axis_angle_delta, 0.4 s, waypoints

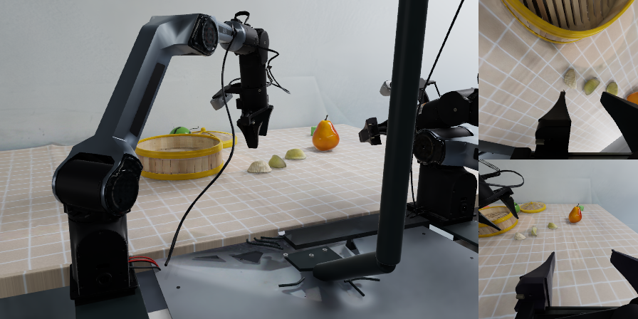R 171 -311 112, 92 -6 -39, -5 -100 5, 100. L 343 -88 89, 17 -16 -97, 71 -67 23, 64. Camera -547 330 293, 89 -37 -25, -39 -92 0

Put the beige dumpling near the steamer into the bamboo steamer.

left position: 0.3 -0.6 -6.1; rotation: -0.06 0.63 0.77 10.9; gripper: 6.4
